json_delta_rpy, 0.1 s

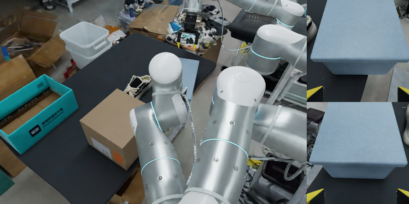R 647 -379 164, -19 47 -86, 93 37 0, 85. L 488 51 162, 17 -47 -87, -94 -34 0, 85. Camera 161 677 917, 38 -56 -74, -82 -57 0

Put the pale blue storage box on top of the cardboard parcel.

{"left": {"position": {"x": 0.4, "y": 0.1, "z": -0.8}, "rotation": {"roll": 0.1, "pitch": 0.0, "yaw": -0.1}}}
